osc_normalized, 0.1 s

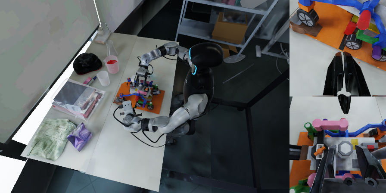R 325 -22 129, 11 77 -62, 99 -9 6, 29. L 349 118 72, 9 -80 -59, -95 -25 20, 0. Camera 200 532 902, 9 -53 -85, -99 -16 0

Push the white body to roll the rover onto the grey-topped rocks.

[0.019, -0.002, 0.003, 0.000, 0.004, 0.003, 0.33, 0.000, 0.000, 0.000, 0.000, 0.000, 0.000, 1.00]
